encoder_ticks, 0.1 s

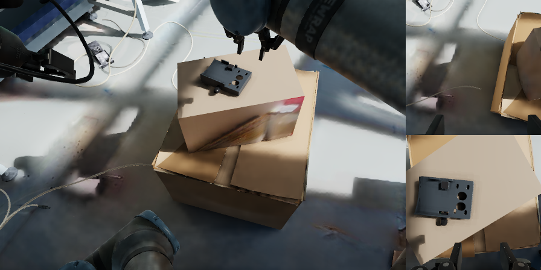R joints -46 -92 -84 -88 88 66, 477 -37 749, 11 3 -99, -36 -93 -6, 45. L joints -47 -54 -110 -86 73 40, 372 363 795, 46 0 -89, 0 -100 0, 87. Camera 8 9 1158, 52 10 -85, 5 -99 -9
1530,1005,1090,1043,3054,2796,45,1516,1434,792,1075,2879,2505,87

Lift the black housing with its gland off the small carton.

1556,884,1212,994,3079,2878,45,1516,1434,792,1075,2879,2505,88
